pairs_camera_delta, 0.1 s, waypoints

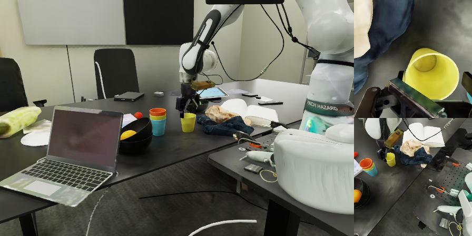R 56 -9 1139, 0 96 29, -69 21 -69, 88. Camera 418, 0 -95 -30

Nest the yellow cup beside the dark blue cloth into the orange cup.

position x=+1 y=-1 z=+2 rotation rx=+0.7 ry=-0.1 rz=-0.4 grip=+1
